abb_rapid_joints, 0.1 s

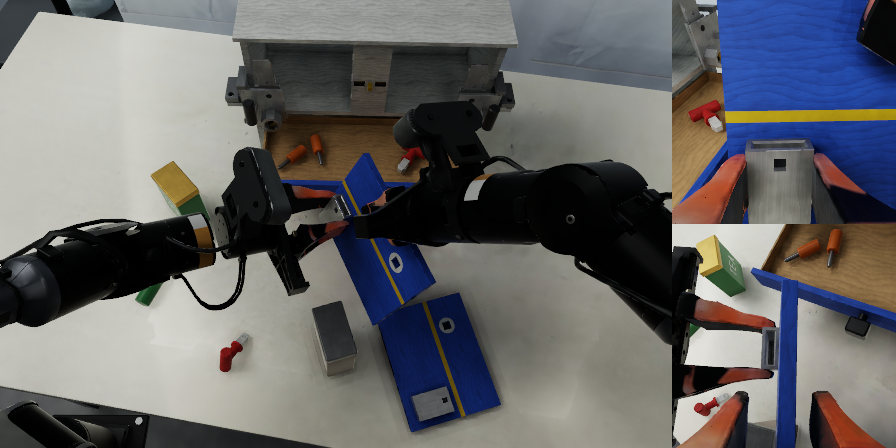R joints 29 83 -66 26 44 -6, 272 -21 245, 32 58 -75, 52 -77 -37, 36. L joints -26 80 -30 59 -37 -34, 290 41 193, 49 -81 -33, -87 -48 -10, 32. Camera 6 -3 704, 47 6 -88, 14 -99 1
T_ROB_R: MoveAbsJ [29.4,82.8,-65.9,26.0,44.4,-6.1], vmax, fine, tool0;
T_ROB_R: g_MoveTo 35.6;
T_ROB_L: MoveAbsJ [-25.7,79.8,-29.9,58.9,-37.4,-34.0], vmax, fine, tool0;
T_ROB_L: g_MoveTo 32.1;

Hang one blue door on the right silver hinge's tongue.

T_ROB_R: MoveAbsJ [29.6,84.1,-66.1,26.0,42.8,-6.1], vmax, fine, tool0;
T_ROB_R: g_MoveTo 31.6;
T_ROB_L: g_MoveTo 18.3;
